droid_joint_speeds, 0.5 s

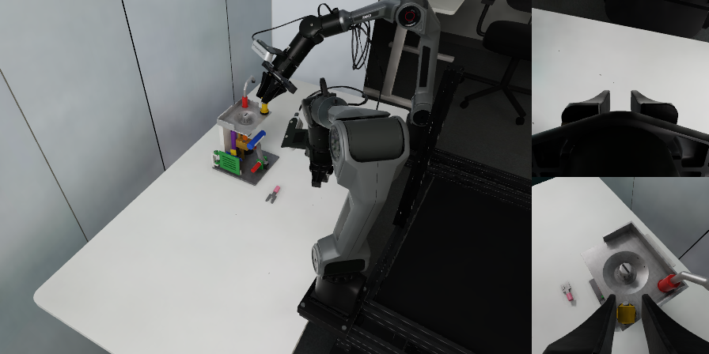R joints 16 102 -74 43 42 -71, 409 -98 230, 36 56 -74, 85 -52 1, 25. L joints -49 80 -48 -14 52 -57, 135 71 190, -3 -26 -97, -23 94 -24, 23. Camera -106 758 851, 37 -63 -69, -86 -51 0

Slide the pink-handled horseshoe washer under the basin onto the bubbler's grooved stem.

[0.18, -0.03, -0.09, -0.08, 0.04, 0.46, 0.76, 0.00, 0.00, 0.00, 0.00, 0.00, 0.00, 0.78]
